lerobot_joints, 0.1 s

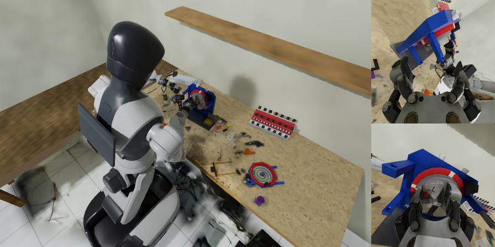R joints -64 -97 46 -59 -108 37 -8, 551 67 201, 96 21 20, 10 -88 46, 53. L joints 59 -61 -81 -77 2 -18 -66, 524 186 223, 41 -82 -39, -38 -54 75, 102. Camera -269 -590 1164, 47 43 -77, 67 -74 0
{"right_j1.pos": -63.8, "right_j2.pos": -96.8, "right_j3.pos": 46.2, "right_j4.pos": -59.5, "right_j5.pos": -108.3, "right_j6.pos": 37.5, "right_j7.pos": -8.5, "right_grip.pos": 44, "left_j1.pos": 58.8, "left_j2.pos": -60.6, "left_j3.pos": -81.0, "left_j4.pos": -76.7, "left_j5.pos": 2.5, "left_j6.pos": -17.6, "left_j7.pos": -65.7, "left_grip.pos": 85}

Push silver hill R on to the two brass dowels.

{"right_j1.pos": -63.8, "right_j2.pos": -96.8, "right_j3.pos": 46.2, "right_j4.pos": -59.6, "right_j5.pos": -108.3, "right_j6.pos": 37.5, "right_j7.pos": -9.0, "right_grip.pos": 49, "left_j1.pos": 58.8, "left_j2.pos": -60.6, "left_j3.pos": -81.0, "left_j4.pos": -76.7, "left_j5.pos": 2.5, "left_j6.pos": -17.6, "left_j7.pos": -65.7, "left_grip.pos": 85}
